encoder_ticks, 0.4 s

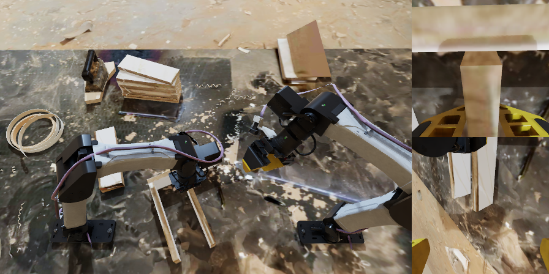R joints 42 81 79 -77 -41 19, 124 -142 241, -33 59 -73, 33 -65 -68, 94. L joints -68 114 87 -64 1 -92, 134 58 66, -2 2 -100, 41 -91 -2, 16. Camera -155 -11 859, 52 1 -85, 1 -100 -1
2526,2972,2951,1176,1576,2261,94,1272,3347,3038,1318,2056,997,16

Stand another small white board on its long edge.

2526,2972,2951,1176,1576,2261,94,1281,3354,3033,1338,2058,1005,0
